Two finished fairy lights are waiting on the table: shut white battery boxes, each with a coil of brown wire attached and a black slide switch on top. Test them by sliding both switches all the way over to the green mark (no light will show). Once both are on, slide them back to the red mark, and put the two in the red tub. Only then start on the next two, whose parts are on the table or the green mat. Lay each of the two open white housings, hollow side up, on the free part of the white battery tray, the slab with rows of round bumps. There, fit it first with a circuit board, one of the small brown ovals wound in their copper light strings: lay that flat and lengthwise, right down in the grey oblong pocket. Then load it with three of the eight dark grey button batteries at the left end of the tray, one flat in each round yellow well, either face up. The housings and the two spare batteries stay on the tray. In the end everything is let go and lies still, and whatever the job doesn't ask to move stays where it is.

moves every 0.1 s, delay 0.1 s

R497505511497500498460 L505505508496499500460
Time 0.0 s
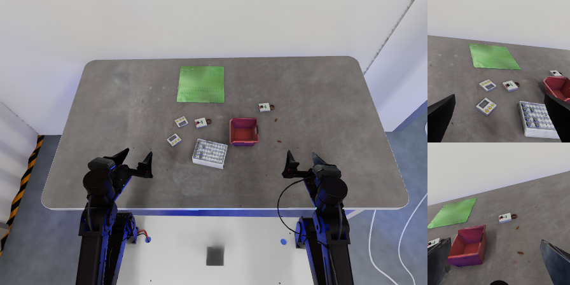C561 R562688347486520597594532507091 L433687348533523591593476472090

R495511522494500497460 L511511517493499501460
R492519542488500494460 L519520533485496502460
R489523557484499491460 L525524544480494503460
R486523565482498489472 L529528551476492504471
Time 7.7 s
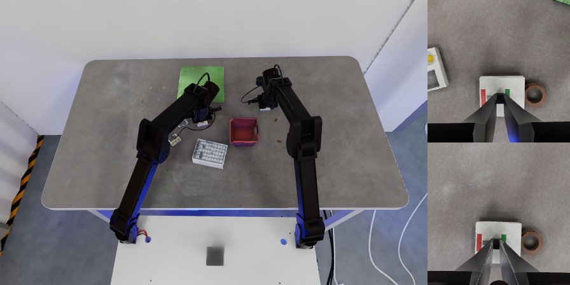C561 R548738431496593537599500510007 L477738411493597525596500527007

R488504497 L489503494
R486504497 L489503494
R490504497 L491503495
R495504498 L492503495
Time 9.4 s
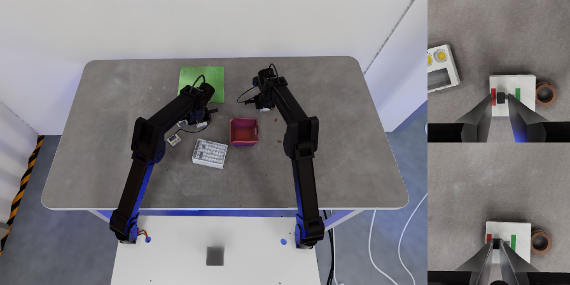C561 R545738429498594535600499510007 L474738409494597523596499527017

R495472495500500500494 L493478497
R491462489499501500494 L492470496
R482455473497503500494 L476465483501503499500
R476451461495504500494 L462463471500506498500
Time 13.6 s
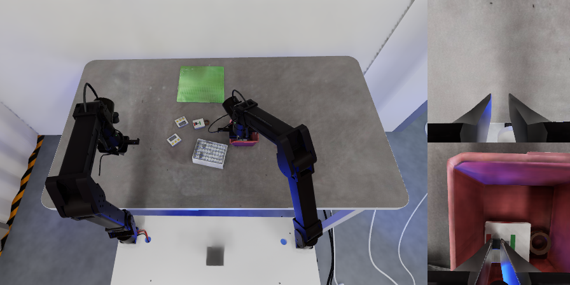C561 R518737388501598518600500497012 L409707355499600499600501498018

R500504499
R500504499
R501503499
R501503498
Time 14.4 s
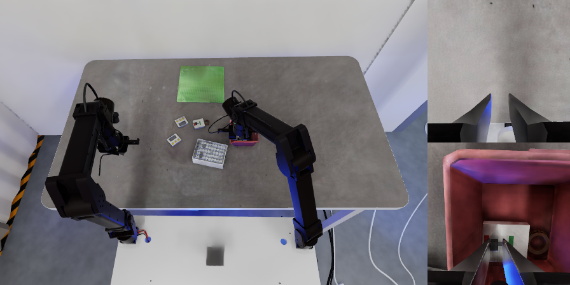C561 R518738388502599517600499497013 L409707355499600499600501498018

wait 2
R500495500
R500491500
R500484500
R501479500
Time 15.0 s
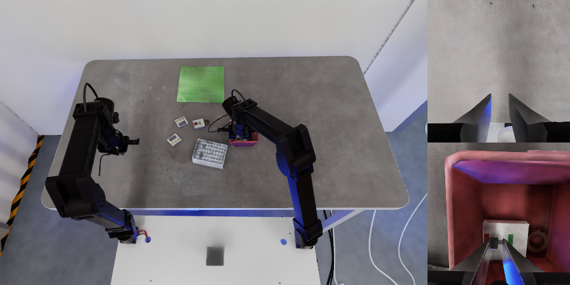C561 R518736388502599516600499497013 L409707355499600499600501498018

R501471500
R501466499
R492474502502498501500
R482485505504496501500
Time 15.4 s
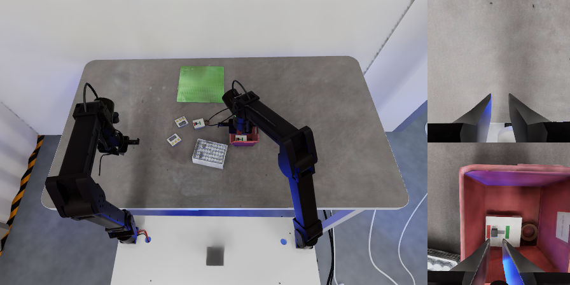C561 R517726389501598517600499497013 L409707355499600499600501498018

R460495513509492502505
R444500519513489503505
R434505524517486503500
R433507526519486503500
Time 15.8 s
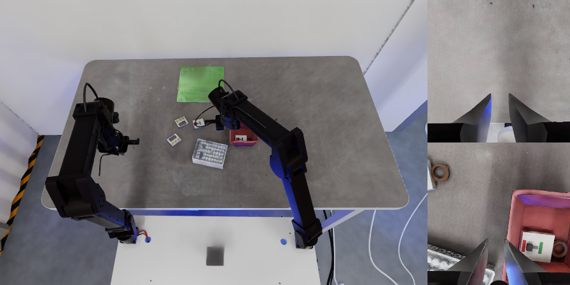C561 R502724394496596529600501508017 L409707355499600499600501498018

R441510526518488502500
R449510523516490502500
R465507518512493501500
R475504514508495501500
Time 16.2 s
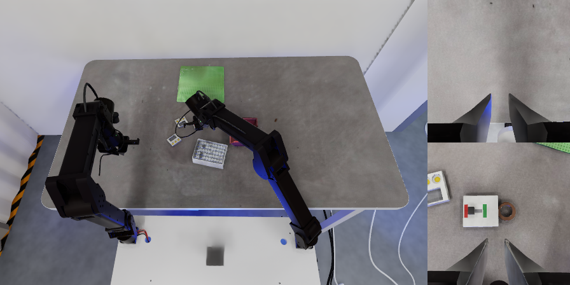C561 R481729402489588546597500523017 L409707355499600499600501498018

R488500509505498500500
R495500505
R499500503
R499500502
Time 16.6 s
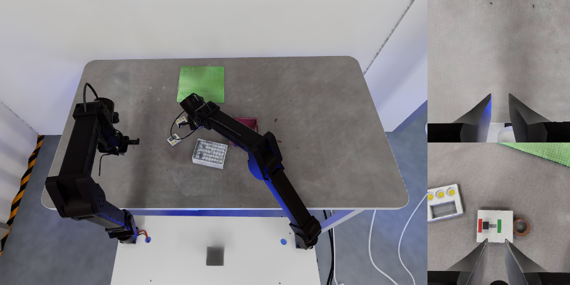C561 R476729404488586550597499525017 L409707355499600499600501498018

R499500502
R499500502
hold
hold
hold
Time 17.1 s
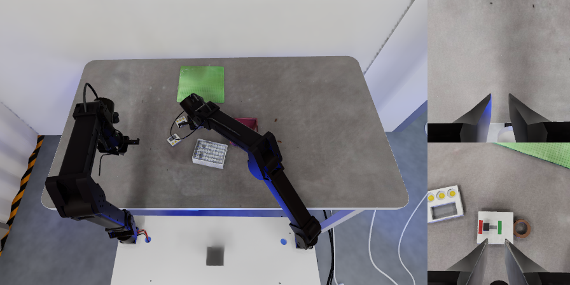C561 R476729404488585550597499526017 L409707355499600499600501498018

hold
R494508503
R489515505
R489520505
R490518505
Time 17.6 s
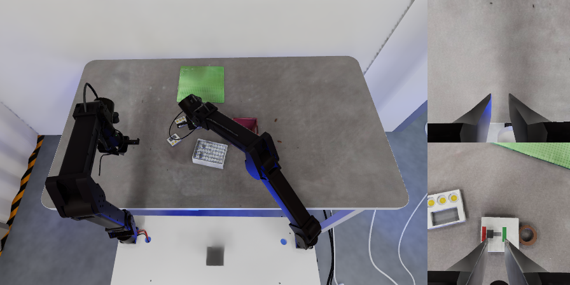C561 R474733406488585551597498526017 L409707355499600499600501498018

R494512505
R497510504
R499507502
R500506502
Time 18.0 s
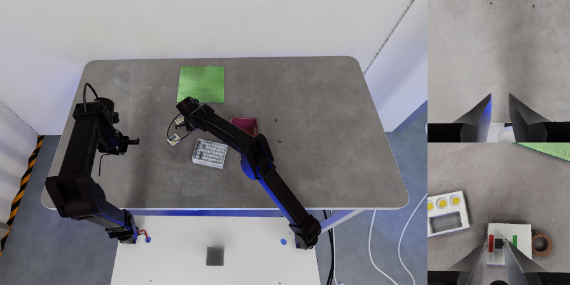C561 R471738408488585551597498526017 L409707355499600499600501498018

R501502501499500500483
R501499501499500501483
R502501500499500500493
R501501499499500500494
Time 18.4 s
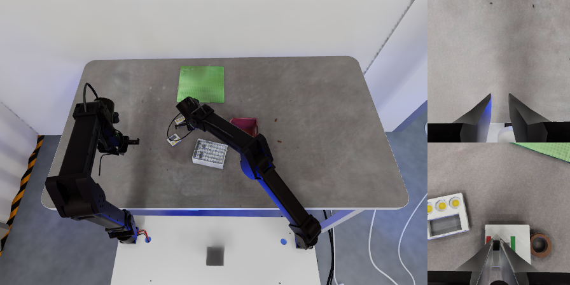C561 R471738409487585551597499526007 L409707355499600499600501498018

R500501498499500500494
R500501498499500500494
R500501498
R500501498
hold
R500494499
R500487499
R501483499
R502485499
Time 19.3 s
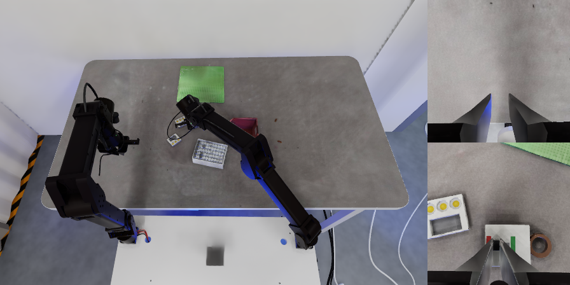C561 R472736409488585550597499526007 L409707355499600499600501498018

R516480496498502500494
R529471495498505500494
R548466493498509501494
R562467492497513501494
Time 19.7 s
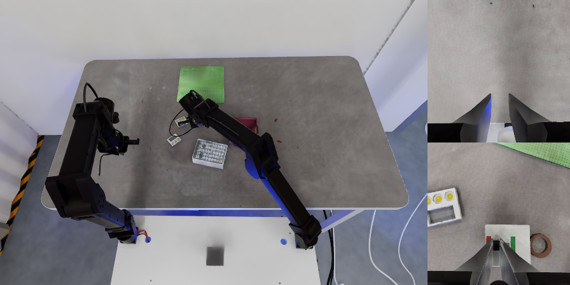C561 R478729406490587548597498524007 L409707355499600499600501498018

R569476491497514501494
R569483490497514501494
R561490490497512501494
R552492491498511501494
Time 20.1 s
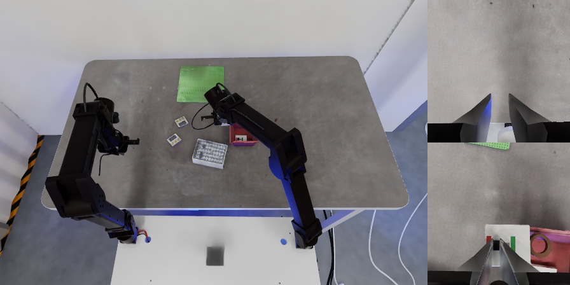C561 R504721401499590544600498507007 L409707355499600499600501498018

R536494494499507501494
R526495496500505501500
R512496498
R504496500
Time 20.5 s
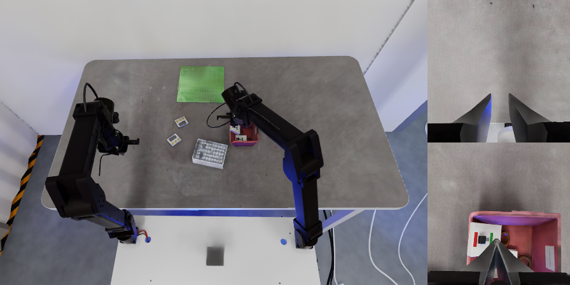C561 R518720398503591542600498498000 L409707355499600499600501498018

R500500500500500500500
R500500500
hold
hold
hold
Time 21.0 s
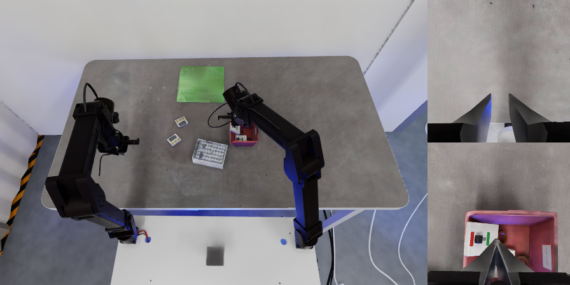C561 R518720398503591542600498497000 L409707355499600499600501498018

hold
R498502500495500508515
R496505500489499516515
R495508500485499521511
R495509498484499521500
R493509497484498521500
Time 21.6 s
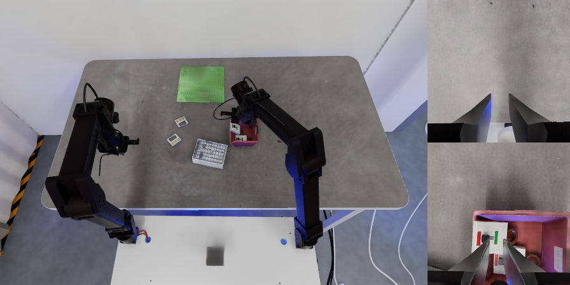C561 R517722399485594530598517496014 L409707355499600499600501498018

R491508496484497522500
R492508497484497521500
R493507497484497520500
R496504497490498513500
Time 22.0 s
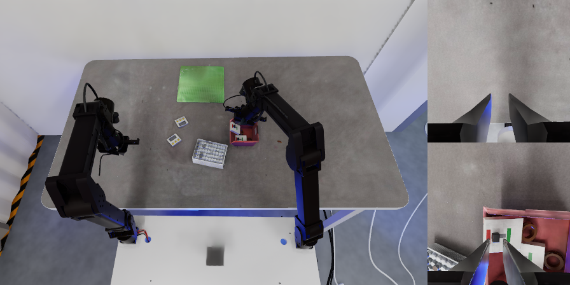C561 R515725399460591512591541492014 L409707355499600499600501498018

R497501496496498506500
R497498498
R498499498
R498499499
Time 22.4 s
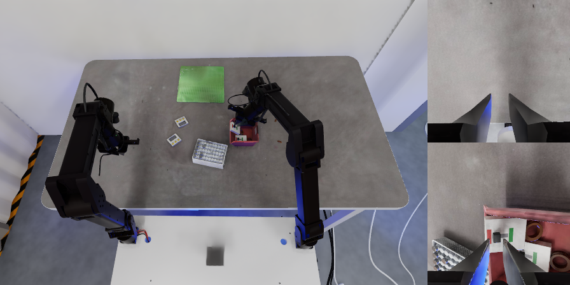C561 R514726398453588506587548490014 L409707355499600499600501498018

hold
hold
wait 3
R498504499
R495508499
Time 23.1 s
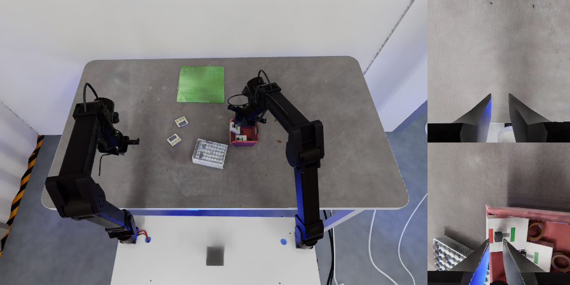C561 R514726398452588506587548491014 L409707355499600499600501498018

R495508499
R495507501
R499506501499501500486
R500504501499501500486
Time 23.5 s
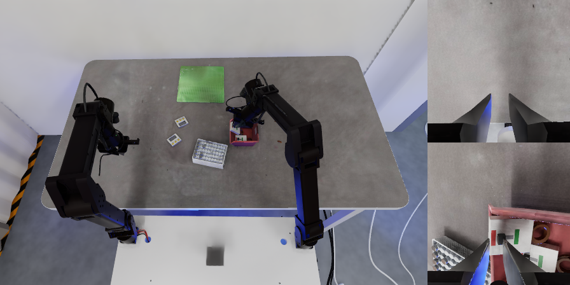C561 R512728397452587506587549492009 L409707355499600499600501498018

R501503501
R501502501
R501502501
R501502501
R501502501
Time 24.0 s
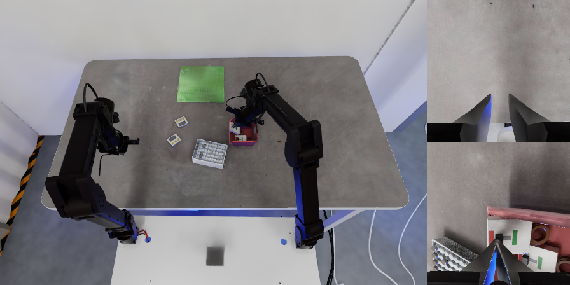C561 R512728397451587506587549492000 L409707355499600499600501498018

R501502500
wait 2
R501501500
R502500500
R502499500
R502498500
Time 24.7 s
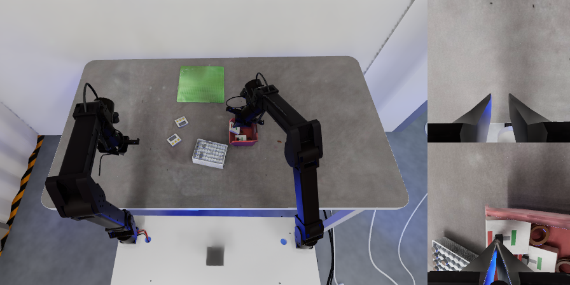C561 R512728398451587506587549491000 L409707355499600499600501498018

R504497500499499506515
R506496500499499512515
R504496500500499511511
R500495500501499506500
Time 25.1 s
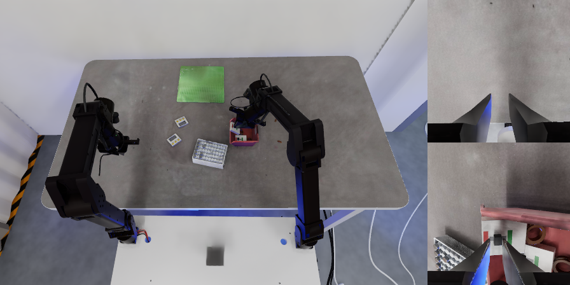C561 R515729397446584504583555489013 L409707355499600499600501498018

R495492500502498503500
R496493499502498502500
R497494499
R497494500
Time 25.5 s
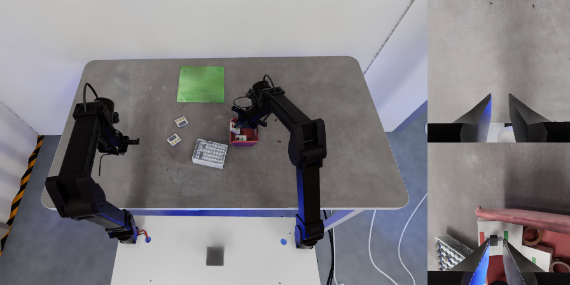C561 R515729398443582505582557489014 L409707355499600499600501498018

R497495500
R499497499
R499498500
hold
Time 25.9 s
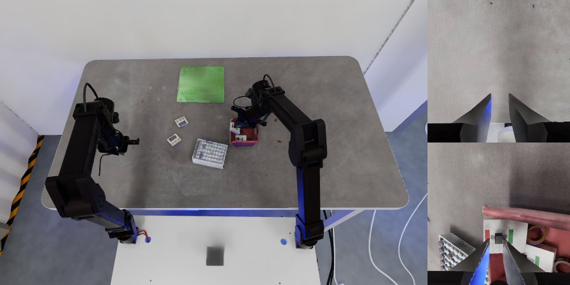C561 R514728398442582505581558491014 L409707355499600499600501498018

hold
hold
R499504500500500502500
R498508500500500503500
R498508501500500503500
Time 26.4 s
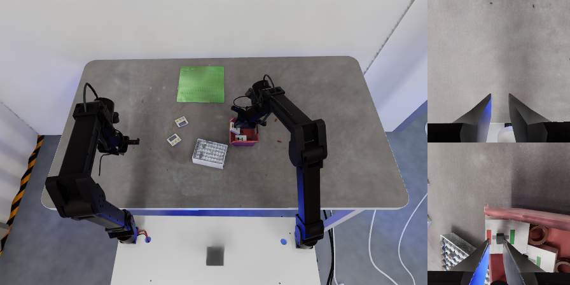C561 R514728397441581505580559491014 L409707355499600499600501498018

R498507502
R499505501
R500505500
R500504499499500501486
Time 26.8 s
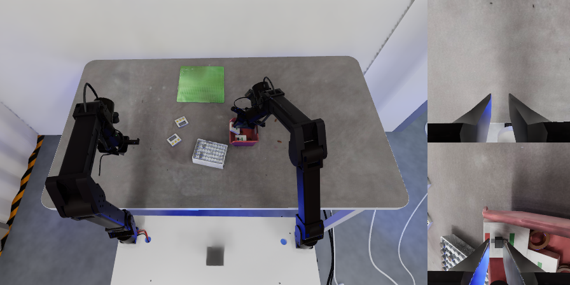C561 R513729398440579506579561492014 L409707355499600499600501498018

R500503499499500501486
R500503499499500501494
R501503500499500500494
R501503500499500500494
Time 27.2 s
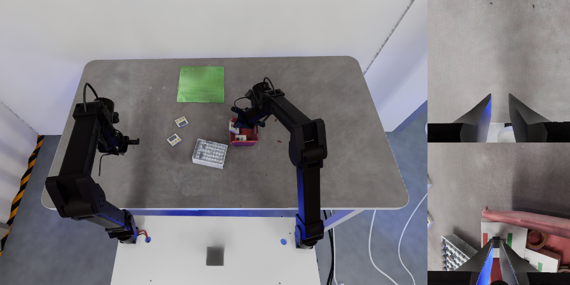C561 R513729398439579506578562492007 L409707355499600499600501498018

R501502499
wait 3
R501499499
R501498499
R504497499500500498494
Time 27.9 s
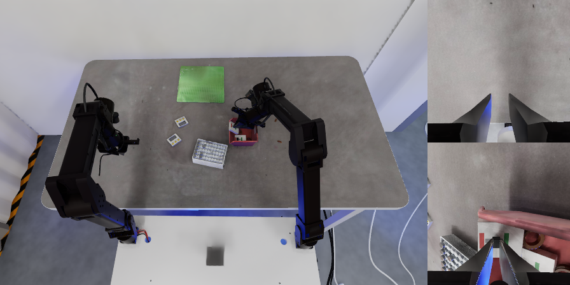C561 R513730398439579505578561492007 L409707355499600499600501498018

R505495500500500497494
R509495501500500489494
R510496502500499483494
R510500499499498475494
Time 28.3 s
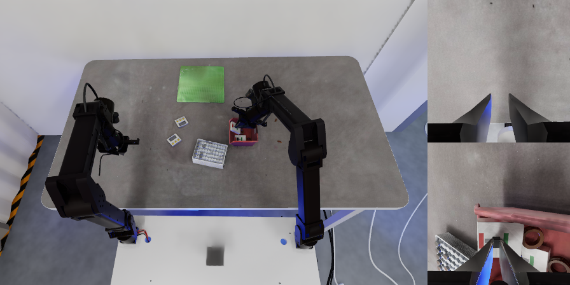C561 R515729398445584504583555491007 L409707355499600499600501498018

R510504497498498470494
R510506496499498466494
R510507497499498466494
R509509497499499473494
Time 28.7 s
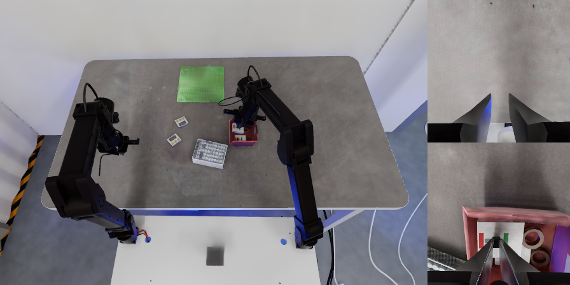C561 R517730397478598500598522496007 L409707355499600499600501498018

R509510497499501480494
R507508499500502489494
R506507502501502495494
R504505503501502498494
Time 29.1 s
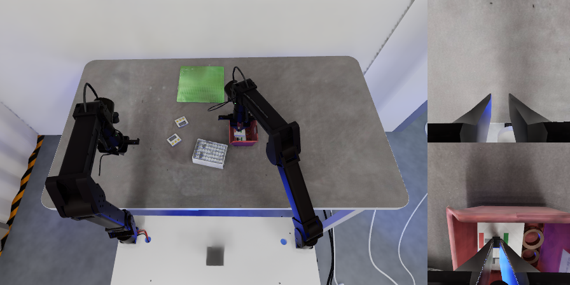C561 R518734396500600498600500498007 L409707355499600499600501498018

R503505503
R502505503
R502506503
R502506503
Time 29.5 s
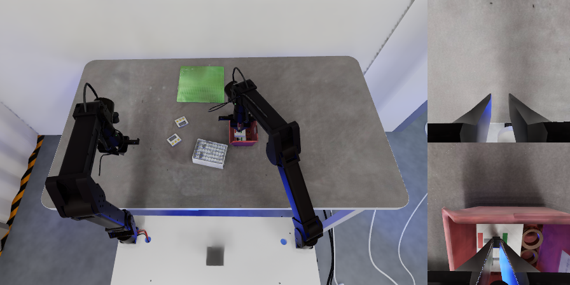C561 R518735396500600498600500498007 L409707355499600499600501498018

R502505503
R502505503
R502505503
R502505503
R502505503
R502505503
R501505503
R499505503
R497505503
R495505503
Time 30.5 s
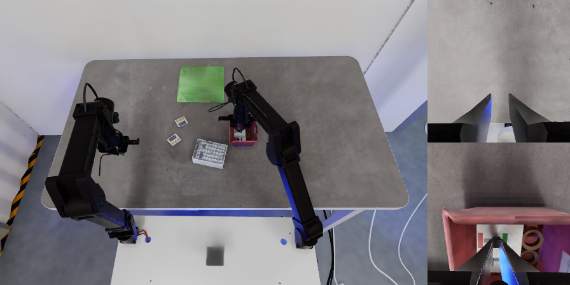C561 R518735396500600498600500498007 L409707355499600499600501498018

R494504503
R494504503
R494504503
R496504503
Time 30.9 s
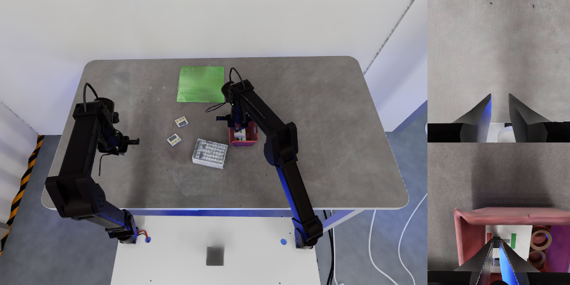C561 R516735396501600498600499498007 L409707355499600499600501498018

R497504502
R498504502
R498505502
R498505502
R498504502
